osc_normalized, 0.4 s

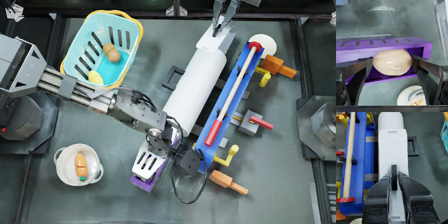R 215 -108 218, -66 33 -67, 46 89 -1, 9. L -137 65 85, -24 9 -97, -87 43 25, 59. Camera -280 9 855, 36 2 -93, 2 -100 -1

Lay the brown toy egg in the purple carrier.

[0.000, 0.000, 0.000, 0.000, 0.000, 0.000, 1.00, -0.009, 0.001, -0.031, 0.000, -0.009, 0.004, 0.48]
